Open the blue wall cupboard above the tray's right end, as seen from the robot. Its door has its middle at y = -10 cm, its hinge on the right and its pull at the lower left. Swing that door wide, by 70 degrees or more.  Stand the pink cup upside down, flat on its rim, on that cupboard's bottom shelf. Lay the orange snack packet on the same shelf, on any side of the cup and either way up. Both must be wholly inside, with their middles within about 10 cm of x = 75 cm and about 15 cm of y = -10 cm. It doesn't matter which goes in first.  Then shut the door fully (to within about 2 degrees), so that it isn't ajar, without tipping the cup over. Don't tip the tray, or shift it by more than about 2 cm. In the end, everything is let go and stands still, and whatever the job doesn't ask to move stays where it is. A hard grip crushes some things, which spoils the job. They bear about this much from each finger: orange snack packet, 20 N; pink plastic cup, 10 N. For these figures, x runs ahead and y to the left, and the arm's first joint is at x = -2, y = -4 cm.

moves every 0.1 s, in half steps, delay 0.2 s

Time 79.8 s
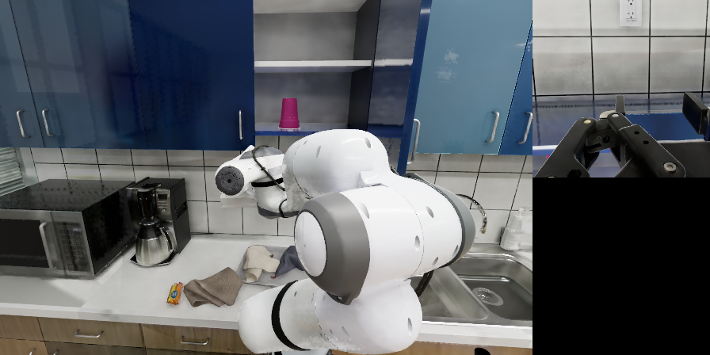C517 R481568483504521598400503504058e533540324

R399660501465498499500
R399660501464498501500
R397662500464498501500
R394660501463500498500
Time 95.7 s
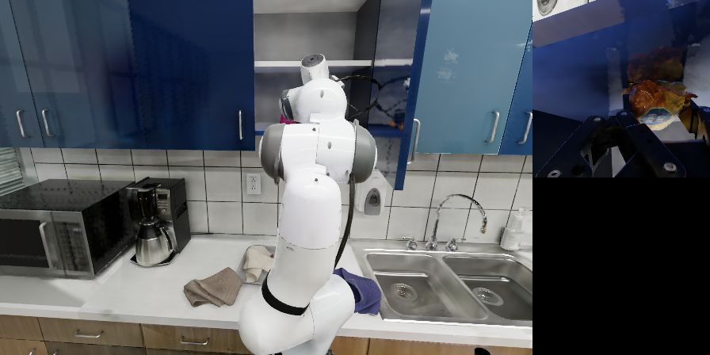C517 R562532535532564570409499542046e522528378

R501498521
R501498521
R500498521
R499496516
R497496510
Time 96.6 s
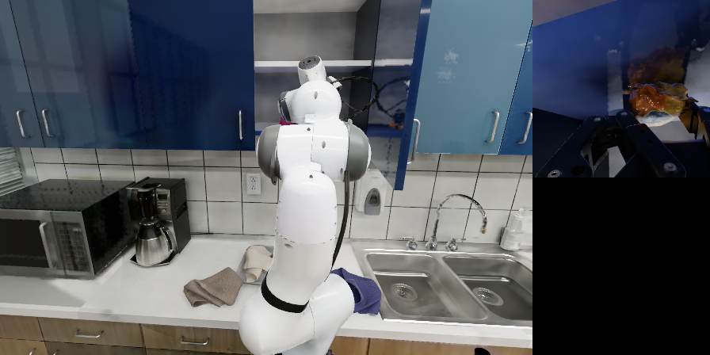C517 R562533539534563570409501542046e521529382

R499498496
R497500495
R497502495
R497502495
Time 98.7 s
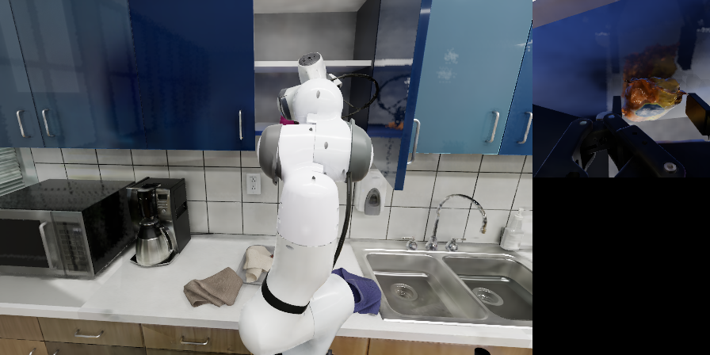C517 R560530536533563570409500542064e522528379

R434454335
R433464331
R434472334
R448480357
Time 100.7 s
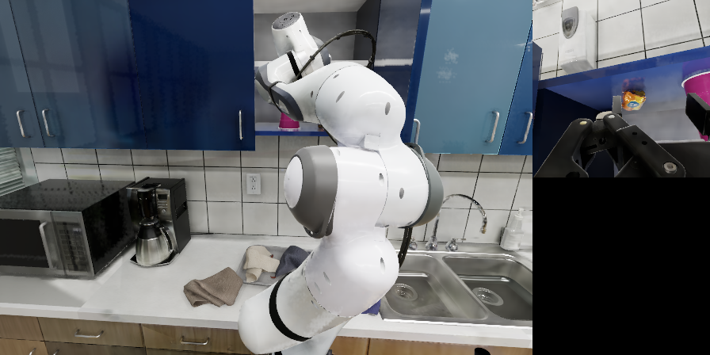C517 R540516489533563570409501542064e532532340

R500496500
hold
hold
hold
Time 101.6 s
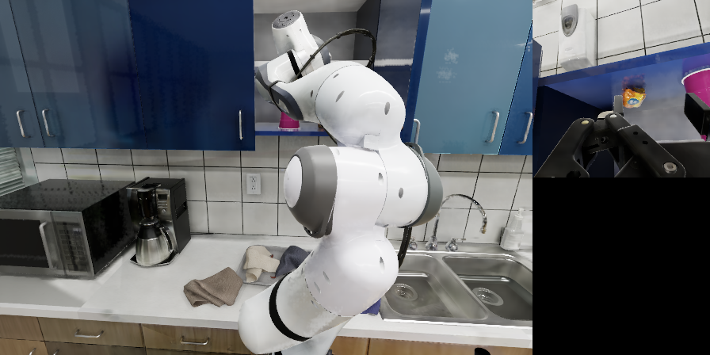C517 R540514489533563571409500542056e532533338

R507502298496462501460
R500510286495458503467
R494518286496454505476e569624367
R492522291494454504486e561624385
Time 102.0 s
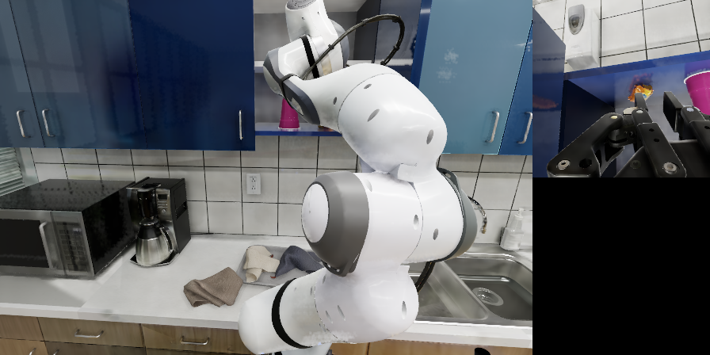C517 R544509473530562573407502536023e536538328

R492522300495454503495
R492520304496454501500
R491518308496452501500
R492514310496452501500
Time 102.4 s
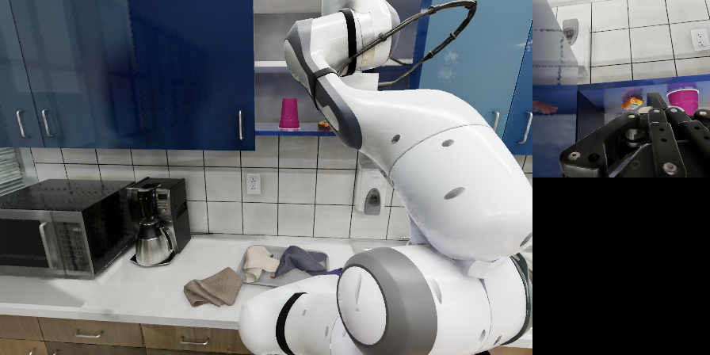C517 R547507438515563576402501518000e545556310

R504508314497452501500e539584464
R516502320499450502500e537568476
R546502338502450501500
R572500355502450501500
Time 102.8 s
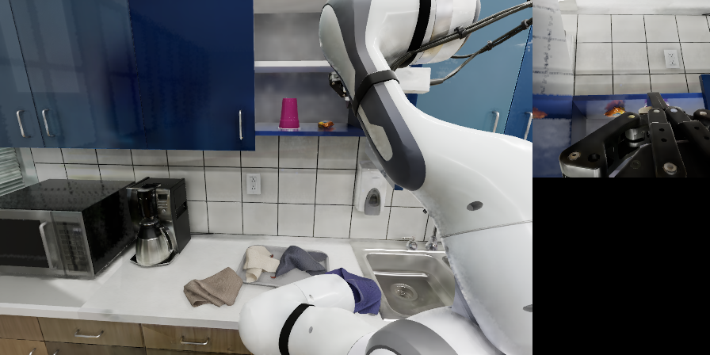C517 R549507410501563578400501501000e550569302

R604504393504450501500
R624504423505450504500
R636504458507450504500
R641502481509452505500
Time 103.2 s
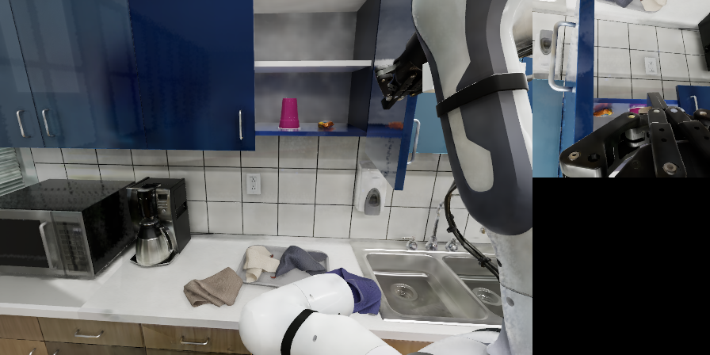C517 R562507388488561578401501484000e555576301

R617502536511458504500e570488563
R594500581514464502500e566490563
R548500612513472500500
R512496626513478500500
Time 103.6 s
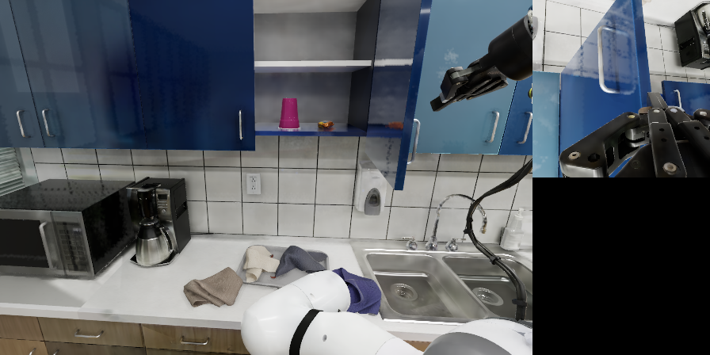C517 R582507386471555578406499466000e565578308

R467496601507486498500
R439502573503492497500
R399508553501500496500
R365510547501508498500e453514445
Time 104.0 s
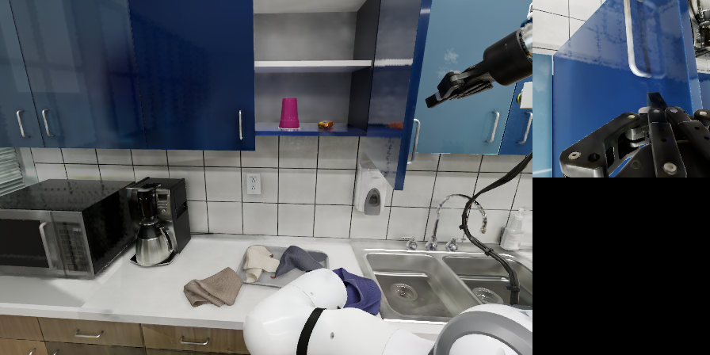C517 R586506400462550578409498458000e572578314

R333514553500512500500e436514431
R310520560500516500500
R304526577499518502500
R309528589499516504500
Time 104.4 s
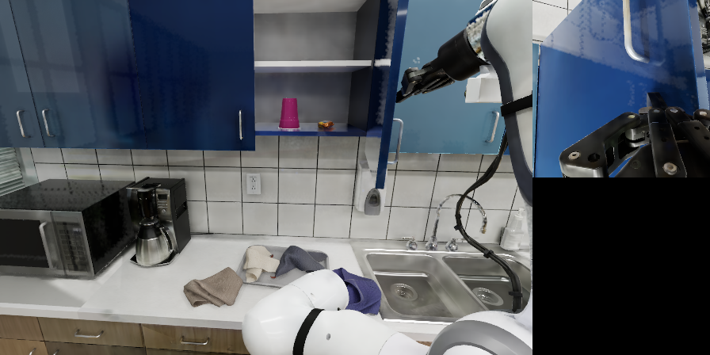C517 R569504408468550581408502462000e567577310

R321528604499516504500
R330526615496514505500e437454486
R343524628496516505500e435434498
R353522635496516505500
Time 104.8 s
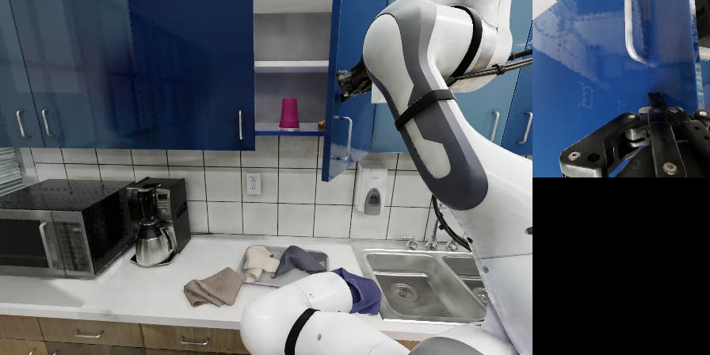C517 R543504421478549584404503473000e557574304

R366520646496518505500
R377518653496518505500
R390516662496520505500
R403512670496520505500
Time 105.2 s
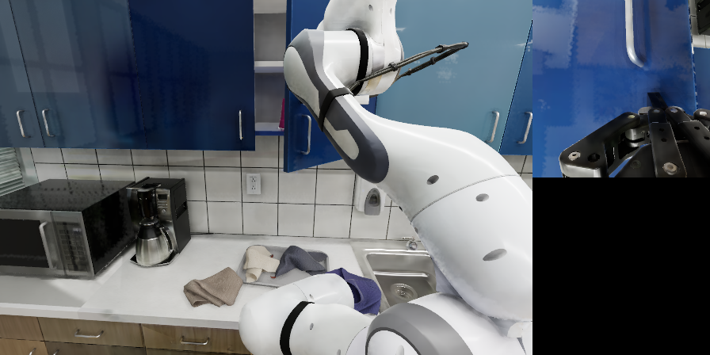C517 R524505437485549586402503481000e550565305

R419510678497522503500
R432506684497522503500e405388606
R448498687497524501500
R460494689497524501500
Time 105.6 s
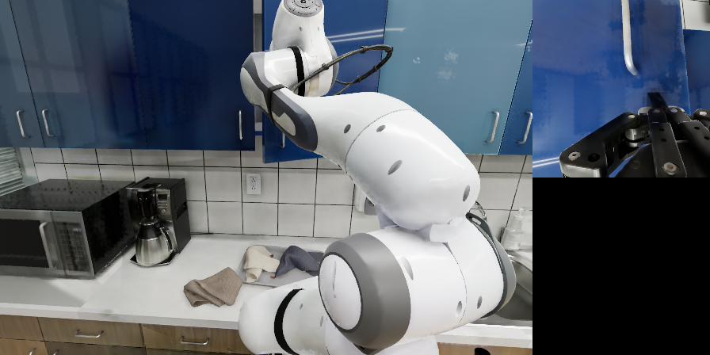C517 R506507464493549587400501491000e538548316

R473490674499522502500
R483488656499520502500
R492486621499516502500
R498484592501512503500
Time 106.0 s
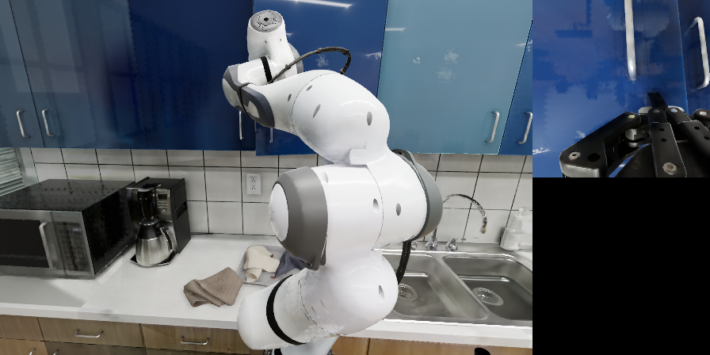C517 R500509489502550586400501502000e526535332

R499482561502508501500
R502482540502506501500
R501484528
R501486521
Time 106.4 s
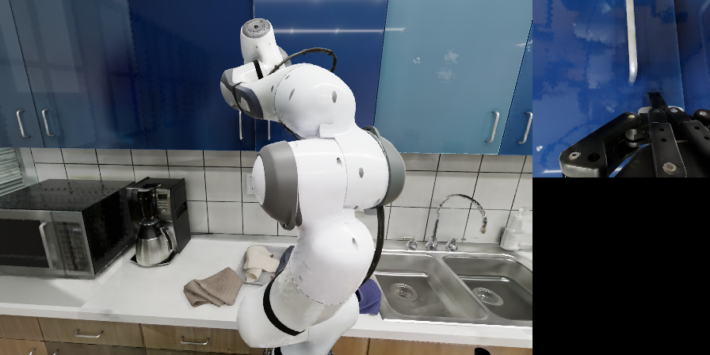C517 R499509504506551586400501507000e521529345

R500490513
R500492506
R501494503
R501494498
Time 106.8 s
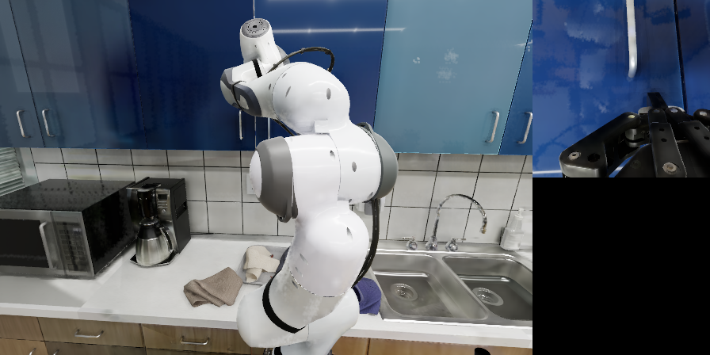C517 R499508507507551586400501507000e520529348

R501494498
R501494498
hold
hold
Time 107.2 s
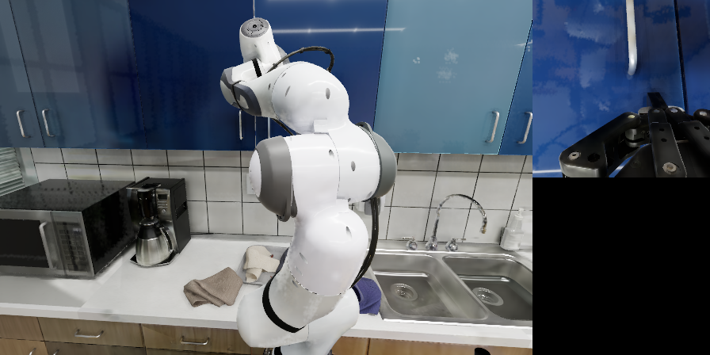C517 R499507508507550586400501508000e520528349

hold
R505514472503502499540
R507528446506502500540
R511546409511502499540
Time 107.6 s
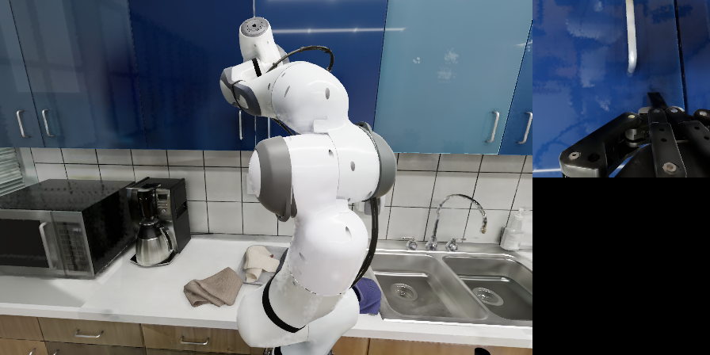C517 R499507507508550586400501508000e519528349

R512562378513500500540
R515568368513498500540
R517570371513498500540
R515562396511498499540
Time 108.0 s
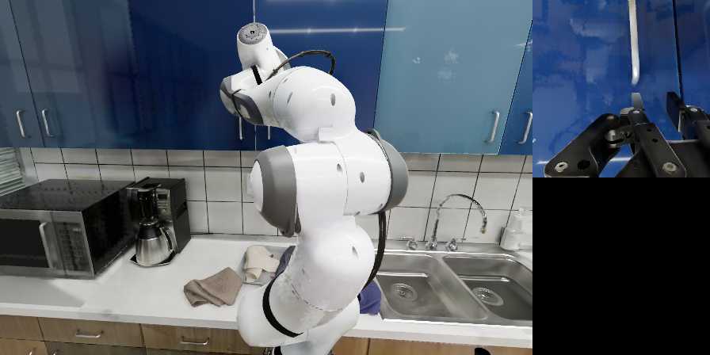C517 R499510499509546588401501510033e521531339

R511554420508498501540
R508542450506498500532
R505530470504498501524
R503522484502500501515
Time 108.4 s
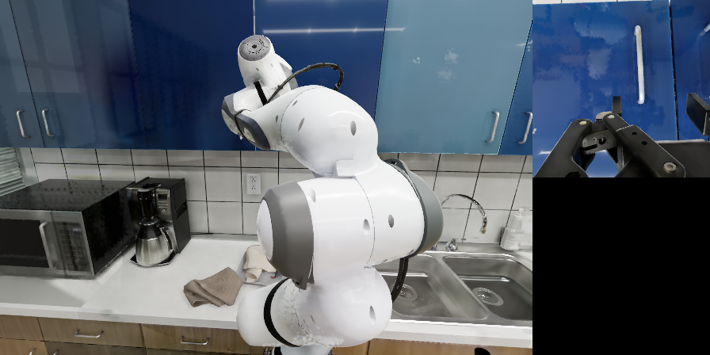C517 R501515486509542590400501510068e523538324

R502518492502500501506
R502514494
R502514494
R502512494
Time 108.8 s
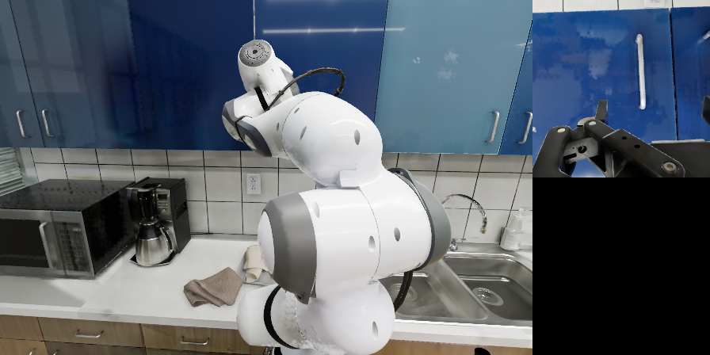C517 R502517483509541591400501510088e523540321

R500506494
R502502494
hold
hold
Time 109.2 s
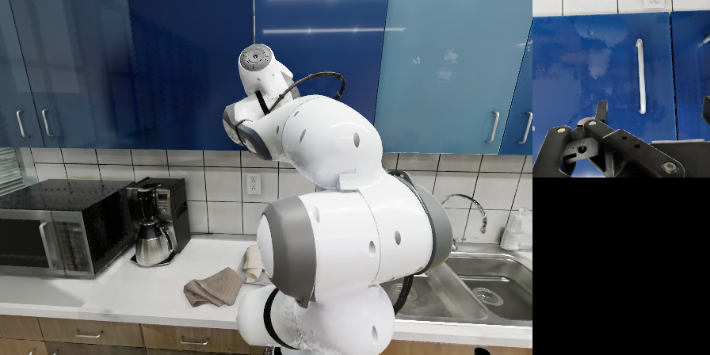C517 R502519483509540591400501510088e523540320

hold
hold
hold
hold
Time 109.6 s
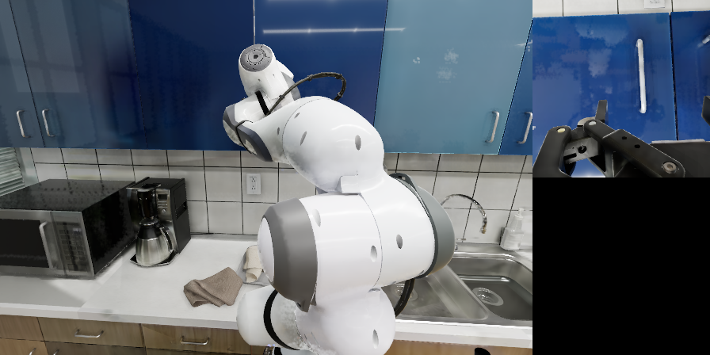C517 R502519482509540591400501510088e523541320

hold
hold
hold
hold
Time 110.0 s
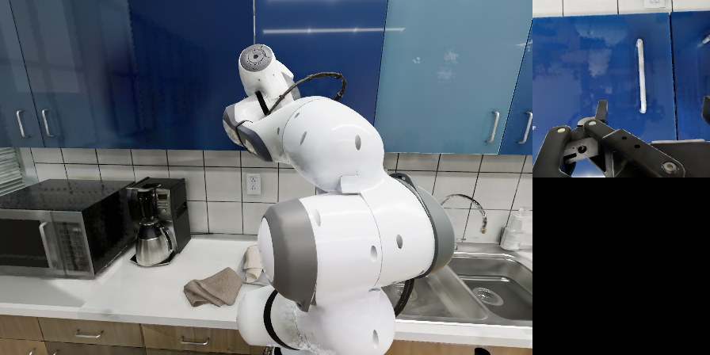C517 R502519482509540591400501510088e523541320

hold
hold
hold
hold
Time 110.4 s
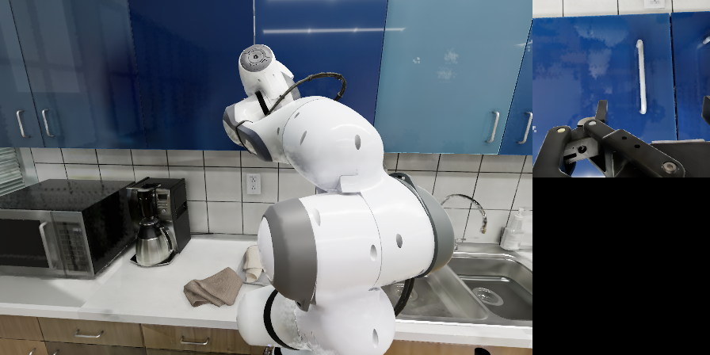C517 R502519483509540591400501510088e523541320

hold
hold
hold
hold
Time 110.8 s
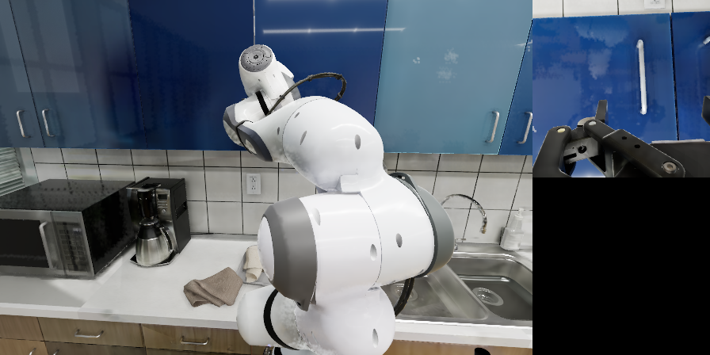C517 R502519483509540591400501510088e523541320

done
